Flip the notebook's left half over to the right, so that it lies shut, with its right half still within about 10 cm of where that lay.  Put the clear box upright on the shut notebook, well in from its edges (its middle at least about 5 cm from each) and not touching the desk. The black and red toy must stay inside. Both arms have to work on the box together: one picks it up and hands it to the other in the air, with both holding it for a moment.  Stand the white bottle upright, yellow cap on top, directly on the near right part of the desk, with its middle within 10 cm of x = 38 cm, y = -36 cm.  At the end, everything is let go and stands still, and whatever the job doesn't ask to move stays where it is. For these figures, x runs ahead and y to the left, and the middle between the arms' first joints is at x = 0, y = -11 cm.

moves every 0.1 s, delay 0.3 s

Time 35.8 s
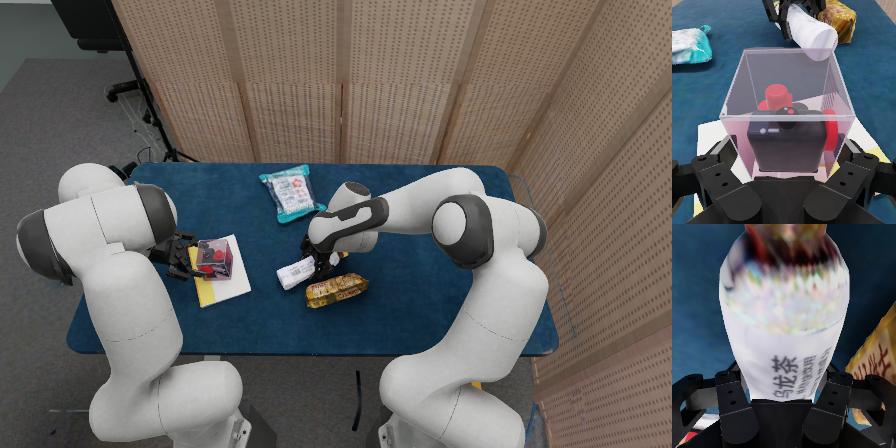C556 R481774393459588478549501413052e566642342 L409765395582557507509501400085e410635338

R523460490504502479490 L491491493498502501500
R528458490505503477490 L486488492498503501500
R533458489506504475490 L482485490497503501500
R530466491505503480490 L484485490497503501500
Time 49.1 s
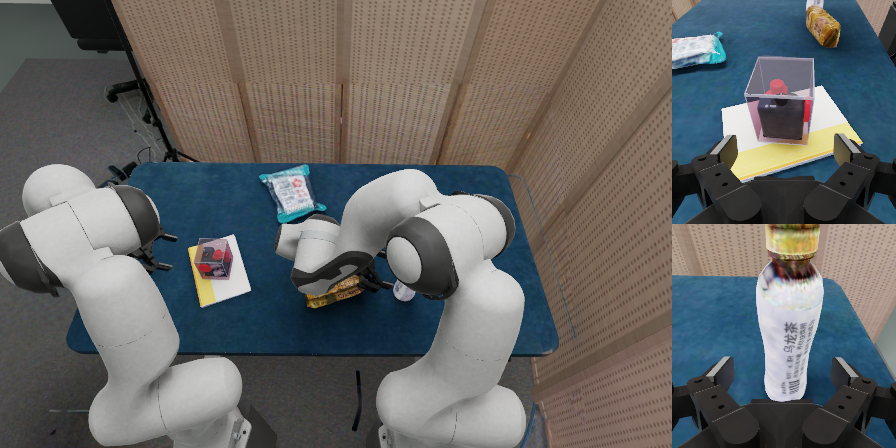C556 R542750379588547498499499400085e545629329 L390751393582557506508500400085e405633333

hold
hold
hold
hold
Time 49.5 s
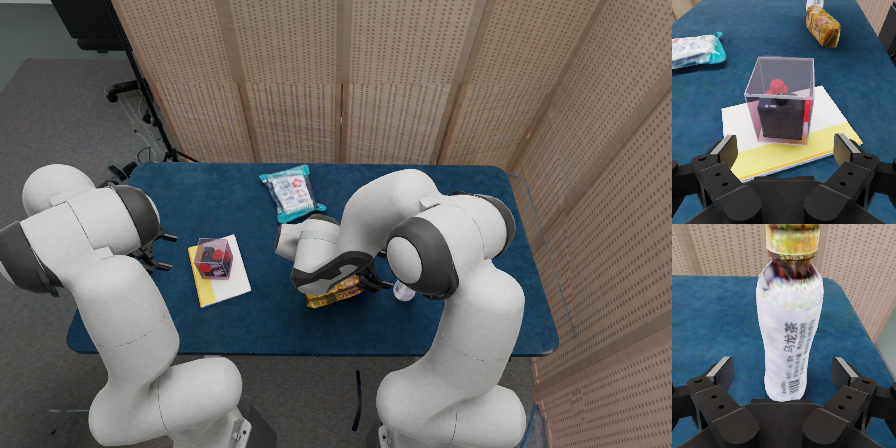C556 R542750379588547498499499400085e545629329 L390751393582557506508500400085e405633333

hold
hold
hold
hold
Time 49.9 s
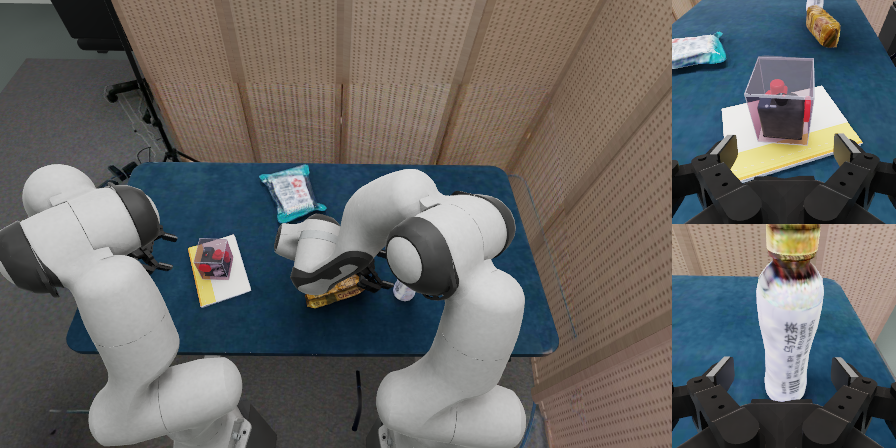C556 R542750379588547498499499400085e545629329 L390751393582557506508500400085e405633333

hold
hold
hold
hold
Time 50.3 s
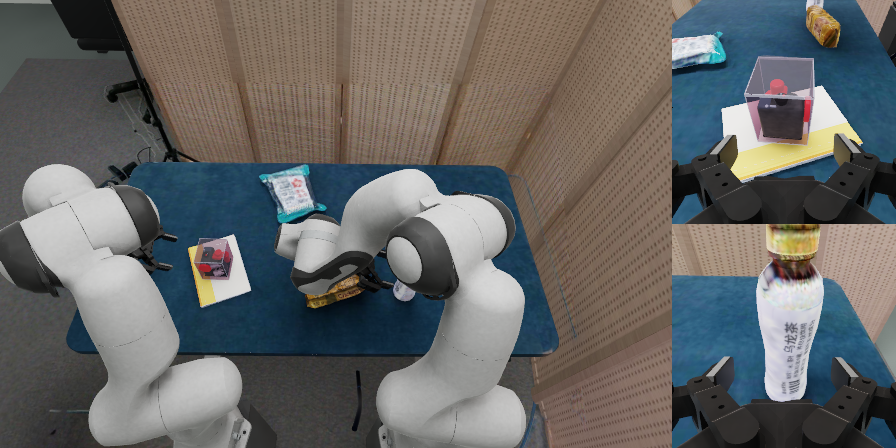C556 R542750379588547498499499400085e545629329 L390751393582557506508500400085e405633333

done
